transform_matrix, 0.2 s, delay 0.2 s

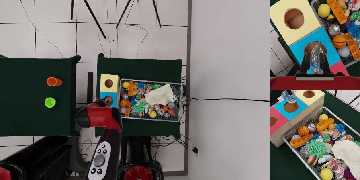R 592 206 248, 20 -13 -97, -57 -82 -1, 17. Camera 656 29 1036, 0 -2 -100, -2 -100 2
matrix: 0.798 -0.567 0.204 0.592 -0.551 -0.824 -0.133 0.206 0.243 -0.006 -0.970 0.248; gripper: 0.017

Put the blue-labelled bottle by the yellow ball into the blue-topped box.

matrix: 0.806 -0.565 0.174 0.591 -0.553 -0.825 -0.119 0.206 0.211 0.000 -0.978 0.244; gripper: 0.012
